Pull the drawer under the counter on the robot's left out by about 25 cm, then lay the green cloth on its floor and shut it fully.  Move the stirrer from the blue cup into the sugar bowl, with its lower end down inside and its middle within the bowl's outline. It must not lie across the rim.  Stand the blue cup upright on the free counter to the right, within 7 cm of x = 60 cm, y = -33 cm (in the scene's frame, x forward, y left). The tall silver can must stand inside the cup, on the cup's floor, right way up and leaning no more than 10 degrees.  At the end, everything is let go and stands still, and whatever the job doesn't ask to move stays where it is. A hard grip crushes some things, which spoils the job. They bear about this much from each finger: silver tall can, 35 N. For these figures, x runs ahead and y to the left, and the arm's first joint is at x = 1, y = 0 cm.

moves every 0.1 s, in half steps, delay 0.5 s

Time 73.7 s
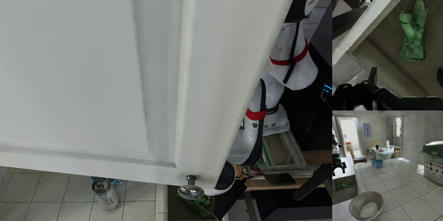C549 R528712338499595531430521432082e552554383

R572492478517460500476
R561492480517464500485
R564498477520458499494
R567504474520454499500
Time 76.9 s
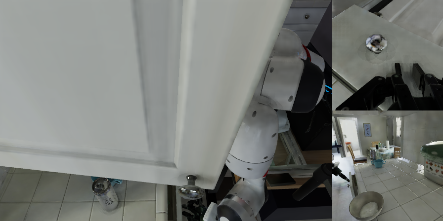C549 R510737325437562546501560420020e553588347

R453496489502492505500
R456496487503494503500
R457496488501494503500
R462496488501494503500
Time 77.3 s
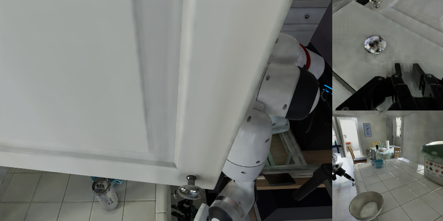C549 R502738325433559545500561421020e552591346

R461496490501494503500
R461496490500494500500
R461496490500494500500
R459498489500494500500
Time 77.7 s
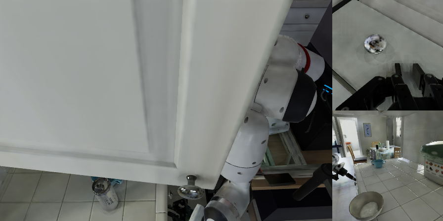C549 R498738325432558545500562421020e552592346

R461498490500494500500
R461498490499494502500
R461498490499494502500
R461498490499494502500
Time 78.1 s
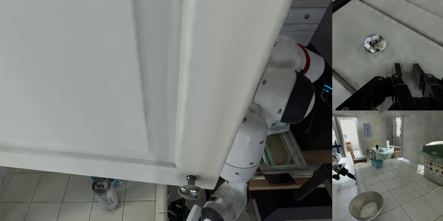C549 R495738324432557546499562421020e551593346

R461498490499494502500
R461498490499494502500
R461498490499494502500
R461498490499494502500
R461498490499494502500
R488486491499494502500
R517474494499494502500
R521472495499494502500
R542434503492492493500
R558398516486492486500
R561358530478492479500
R561332542474492473500
R545362545479494477520
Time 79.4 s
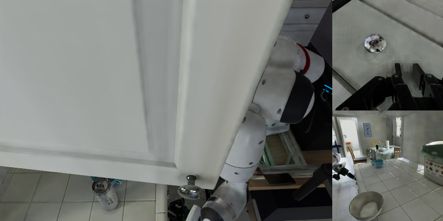C549 R495738324432557546500562422020e551592347

R536358558479492475520
R532358563479492471517
R518350571476492467508
R501338577476492467500
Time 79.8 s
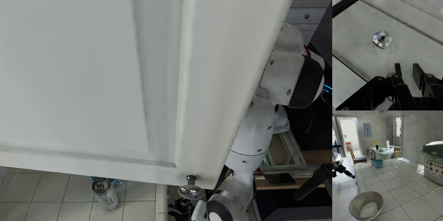C549 R502726323435565539506556417020e553579353

R502374563483492478500
R487382563482492480500
R477390562479490477500
R461406558478492474500
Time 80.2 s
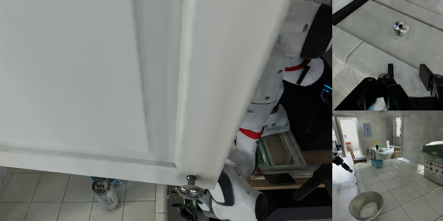C549 R503711328441575531513547413040e557561367

R443414555479492477500
R441426548480492480500
R465450531485492484500
R462462522484492485500
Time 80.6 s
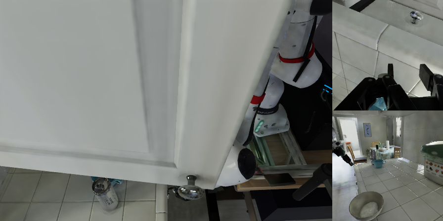C549 R499692335451584522521536409040e565546384

R454468519484492485500
R436466521482492485500
R442470517487492489500
R439470515486492491500
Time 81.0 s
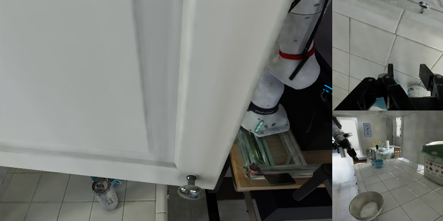C549 R487680344463592512526523406040e570541394

R443478508488492491500
R445482505488494491500
R449486504490494492500
R456490503493494491500
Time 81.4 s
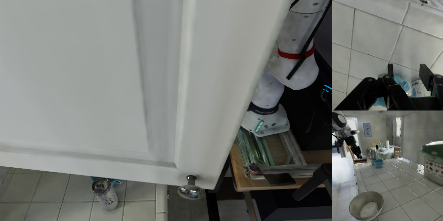C549 R479676347471596504529513405040e570541397

R472494500495496492500
R479494499497496492500
R484494498498496493500
R483494500498496493500
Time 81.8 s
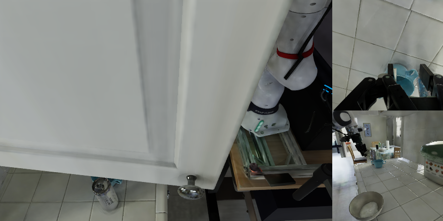C549 R470673350474597498532506405040e568541398

R483492500498498493500
R482492502496498494500
R482492502496498494500
R489494502498498495500
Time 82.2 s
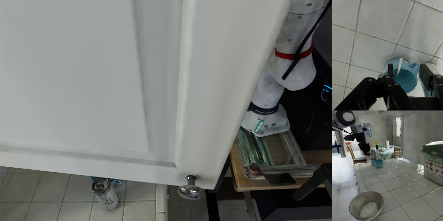C549 R466672351477597495533503406040e565542398

R494496500
R499498497
R502498494
R503498497
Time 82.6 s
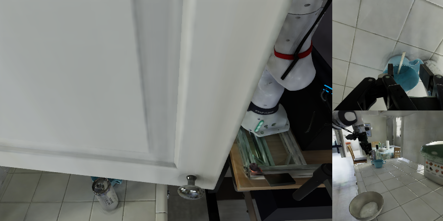C549 R464671351479597494533501406040e564543399

R503496497
hold
hold
hold
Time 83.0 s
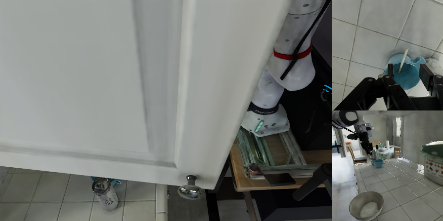C549 R462671351479598493533500406040e563543399

hold
hold
hold
R496524499
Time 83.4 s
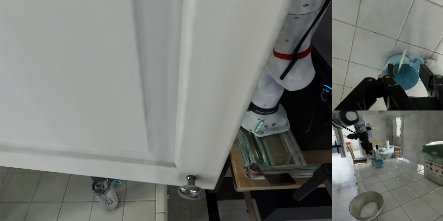C549 R463671351481598493534500406040e563543399

R491550495
R488562493
R482566491
R476562491
R472556494500498506500
R474546495502500507500
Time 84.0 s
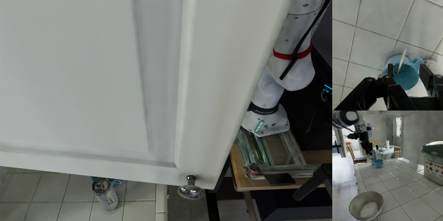C549 R463671351481598493534500406040e562544399

R477540493502500507500
R479528494502500507500
R481520493501502509500
R483512494501502509500
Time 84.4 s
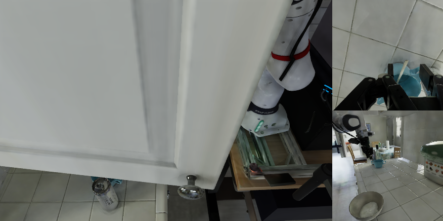C549 R463680350484598492535498406040e557547397

R488508493501502509500
R489504494500502506460
R489504494500502506460
R489504496500502506463
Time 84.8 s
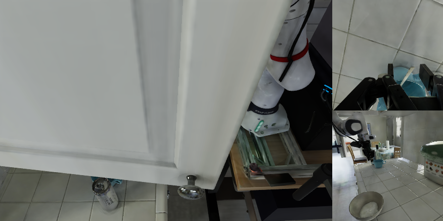C549 R461686350484598492535498407040e552550397

R491504496500502506472
R493504497500502506481
R496504499500502504490
hold
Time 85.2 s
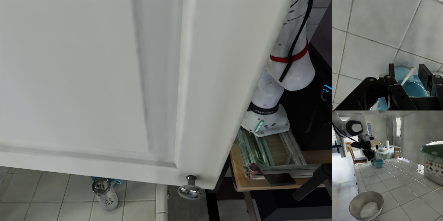C549 R461687350484598493535499406028e551550396

hold
R517470506
R532444512
R542400520
